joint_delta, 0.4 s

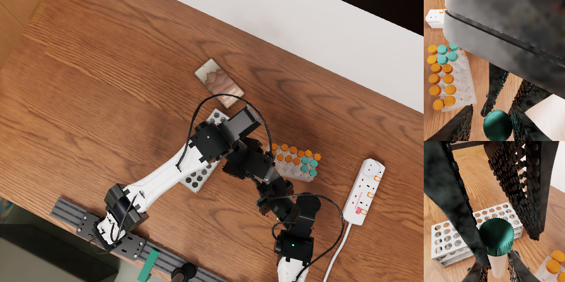R joints 12 75 47 -4 -45 -22, 330 -59 234, 45 82 -37, 87 -49 -2, 14. L joints -30 114 118 -73 40 56, 338 -58 271, -5 -68 -73, -100 4 3, 32. Camera 159 -11 1470, 16 8 -98, 44 -90 0

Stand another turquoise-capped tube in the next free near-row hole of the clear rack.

R439501498502519506495 L548456457531489450499
